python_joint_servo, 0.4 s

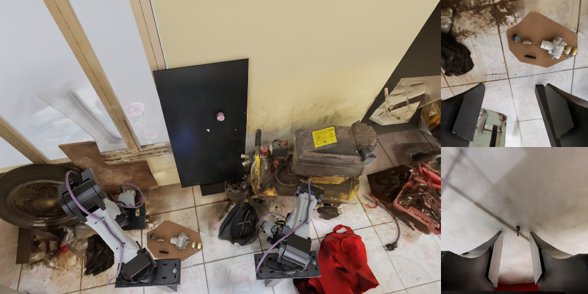R joints -27 199 76 35 -10 -80, 163 -316 17, 10 14 -98, 80 -60 0, 39. L joints 35 122 26 26 14 33, 215 353 324, 41 -1 -91, 0 -100 1, 86. Camera -148 -25 1443, 54 -1 -84, -5 -100 -2
right.servo_j([-0.465, 3.481, 1.326, 0.613, -0.172, -1.390])
right.gripper.move(0.039)
left.servo_j([0.616, 2.129, 0.453, 0.448, 0.249, 0.571])
left.gripper.move(0.086)

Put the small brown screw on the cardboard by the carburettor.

right.servo_j([-0.465, 3.486, 1.346, 0.596, -0.172, -1.380])
right.gripper.move(0.038)
left.gripper.move(0.087)
